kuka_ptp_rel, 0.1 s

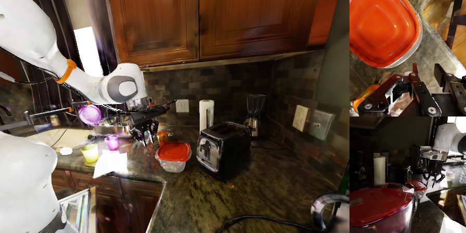R joints 41 -32 -27 -158 -21 135 -62, 374 102 148, 11 2 -99, -99 -4 -12, 34. Camera 222 -421 426, 48 83 -29, 85 -52 -7

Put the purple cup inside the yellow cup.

PTP_REL {A1 0.70, A2 -0.26, A3 1.07, A4 -0.21, A5 0.47, A6 -0.11, A7 1.41}
GRIP(33.7)
